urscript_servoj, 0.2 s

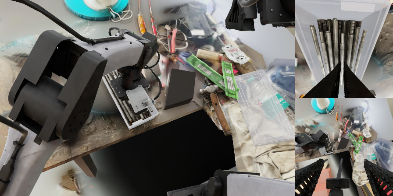R joints -15 77 99 -84 -5 -12, 276 -284 425, 48 -2 -88, -3 -100 1, 94. L joints -42 146 112 -56 0 119, 353 -83 46, 0 1 -100, -32 95 1, 10. Camera 27 -1 663, 44 -21 -87, -21 -97 13
servoj([-0.2536, 1.3464, 1.7353, -1.4640, -0.0933, -0.2109]) # right
rq_move(0) # right
servoj([-0.7343, 2.5515, 1.9472, -0.9726, -0.0087, 2.0758]) # left
rq_move(229) # left

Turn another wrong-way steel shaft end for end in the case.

servoj([-0.7343, 2.5598, 1.9332, -0.9485, -0.0086, 2.0839]) # left
rq_move(231) # left
